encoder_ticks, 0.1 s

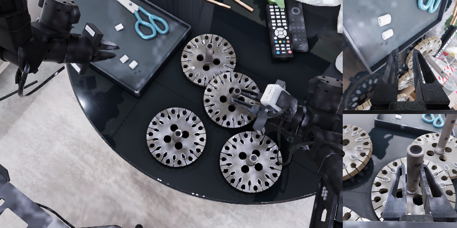R joints 20 167 -127 -4 65 -55, 477 32 85, -7 97 -25, 97 12 21, 17. L joints 7 131 -31 -57 -23 -82, 403 329 85, 65 -26 -72, 73 -8 68, 17. Camera 142 -25 777, 29 21 -93, 58 -82 0
2280,3948,602,2004,2789,1424,17,2128,3534,1690,1404,1786,1112,17

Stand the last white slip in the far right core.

2280,3948,602,2004,2789,1424,6,2142,3561,1685,1388,1781,1045,18
